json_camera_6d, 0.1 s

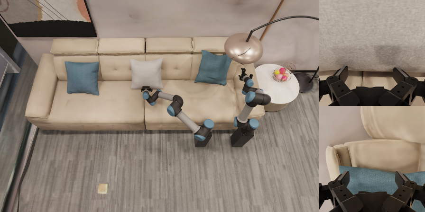R 993 -413 2747, -8 -57 82, -10 82 56, 85. L -167 -229 2948, -1 -39 92, 100 0 1, 85. Camera 2968, 0 -46 -89
{"right": {"position": [0.993, -0.413, 2.747], "rotation": [0.992, 0.033, 0.121, -0.096, 0.823, 0.560], "gripper": 0.085}, "left": {"position": [-0.167, -0.229, 2.948], "rotation": [0.005, -0.919, -0.395, 1.000, 0.000, 0.012], "gripper": 0.085}}

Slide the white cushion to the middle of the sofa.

{"right": {"position": [0.993, -0.413, 2.747], "rotation": [0.992, 0.033, 0.121, -0.096, 0.823, 0.560], "gripper": 0.085}, "left": {"position": [-0.164, -0.236, 2.951], "rotation": [0.011, -0.917, -0.398, 1.000, 0.010, 0.004], "gripper": 0.085}}
